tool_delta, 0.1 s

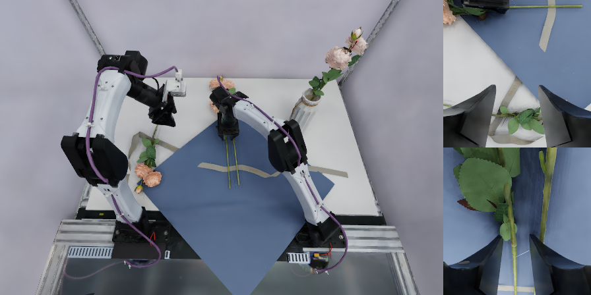R 17 825 514, -7 97 23, 100 6 5, 33. L -168 607 460, 71 71 1, 4 -2 -100, 51. Camera 842, -1 87 49, 100 1 0

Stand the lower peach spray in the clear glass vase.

R500500500500500500499 L500500500500500500499
